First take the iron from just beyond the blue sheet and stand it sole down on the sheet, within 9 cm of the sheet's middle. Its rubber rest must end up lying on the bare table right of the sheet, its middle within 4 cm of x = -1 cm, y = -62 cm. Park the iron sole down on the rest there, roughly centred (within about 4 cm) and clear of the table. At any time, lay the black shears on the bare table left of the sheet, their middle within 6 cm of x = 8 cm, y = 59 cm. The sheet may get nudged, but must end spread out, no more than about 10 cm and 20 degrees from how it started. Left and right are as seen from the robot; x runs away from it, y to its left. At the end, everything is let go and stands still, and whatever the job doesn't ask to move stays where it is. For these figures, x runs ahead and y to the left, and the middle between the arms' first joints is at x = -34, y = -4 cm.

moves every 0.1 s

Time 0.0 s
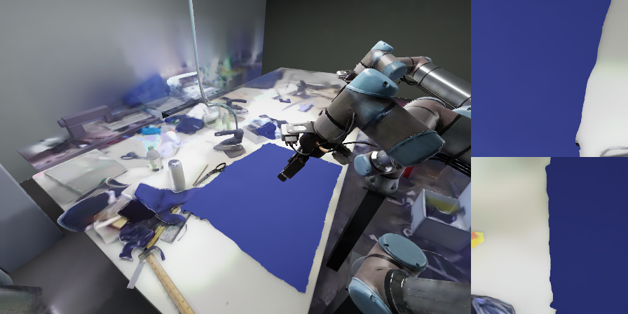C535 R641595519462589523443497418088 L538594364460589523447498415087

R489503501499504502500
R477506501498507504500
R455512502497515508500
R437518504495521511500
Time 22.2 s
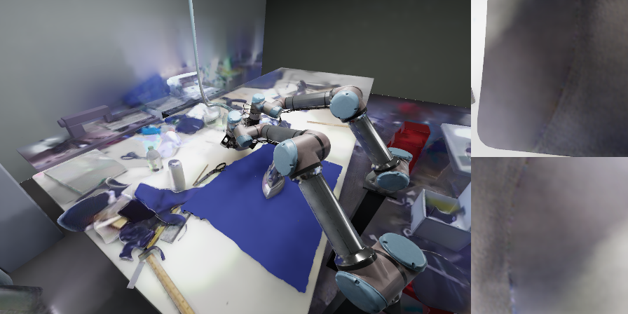C535 R529671546490598514456483588001 L494671522490588546540546421000

R549465469 L555465480501504500500
R553469473500504501500 L559468486501506500500
R557472476500506501500 L562471491501508499500
R560476480500508501500 L564475498501509499500
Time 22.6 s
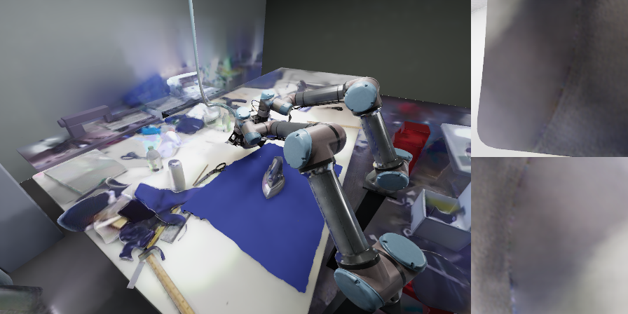C535 R542664541490598515459482590001 L506664517491588547537546419000

R563480484500510501500 L566479503501511499500
R565485488500510501500 L567484508501512499500
R566488492500510501500 L568487512501512498500
R566491494500510501500 L569490515501513498500
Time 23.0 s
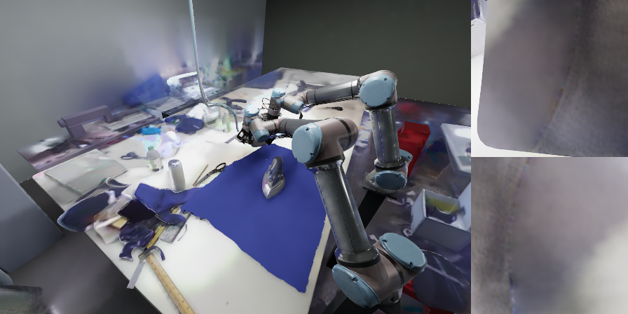C535 R558660538492598516467482593001 L521660518496588547530546417000

R566493496499510501500 L569491516502513497500
R565494497499510501500 L569493518502513497500
R565495498500511501500 L570494518502513496500
R565496499500511501500 L570495519502514496500
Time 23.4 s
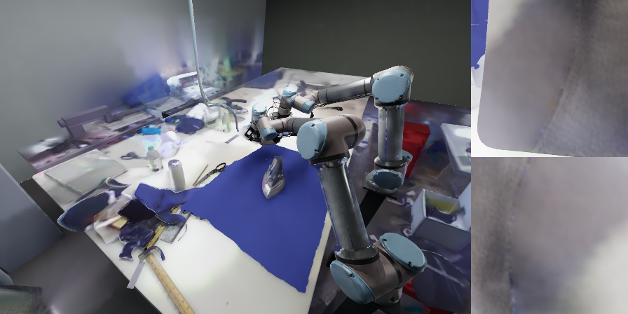C535 R575659538493598516476483595001 L535659522502588548523546414000

R565497499500511501500 L570496519501514496500
R564499500500510501500 L570497519501514496500
R564500500500510501500 L570498520501514496500
R564501501500510501500 L571500520501514496500
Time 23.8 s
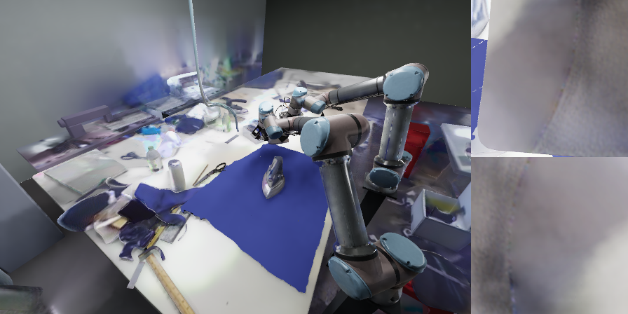C535 R591659539495598517484483597001 L550659526510587548514546413000

R564502501500510501500 L571501520501514496500
R563504502500510501500 L571503520501514496500
R563505502500510501500 L571506521501513496500
R562507503500510501500 L571509521500513496500
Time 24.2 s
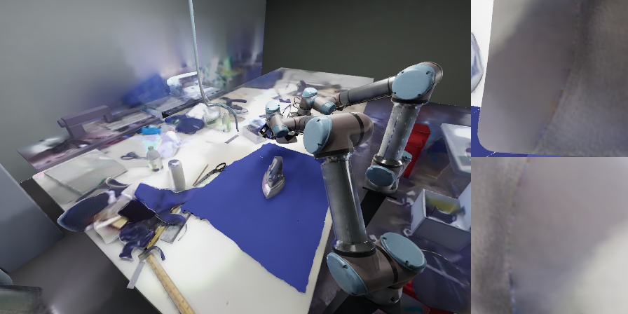C535 R607661540496598517493483598001 L566660531517587547506546412000

R562508503500510501500 L570509522500513496500
R561509504500511501500 L570510523500514496500
R561510504500511501500 L570511523500514495500
R560511505500511501500 L570512523500514495500
